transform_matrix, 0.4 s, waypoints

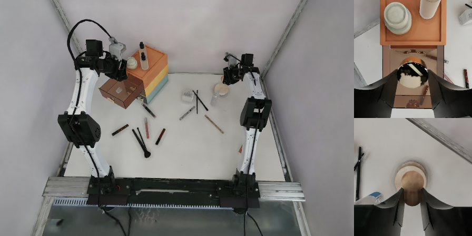R 608 -297 109, 61 41 -68, 57 -82 0, 25. L 480 271 277, 65 -37 -67, -50 -86 -1, 55. Camera -196 -7 989, 52 0 -86, 2 -100 1
right matrix: 0.560 0.565 0.606 0.608 0.385 -0.825 0.414 -0.297 0.733 0.002 -0.680 0.109; gripper: 0.025
left matrix: 0.574 -0.503 0.646 0.480 -0.343 -0.864 -0.369 0.271 0.744 -0.010 -0.668 0.277; gripper: 0.055

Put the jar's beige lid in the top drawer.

right matrix: 0.518 0.594 0.616 0.618 0.385 -0.805 0.452 -0.292 0.763 0.003 -0.646 0.090; gripper: 0.021
left matrix: 0.577 -0.504 0.643 0.480 -0.343 -0.864 -0.369 0.271 0.741 -0.008 -0.671 0.275; gripper: 0.015
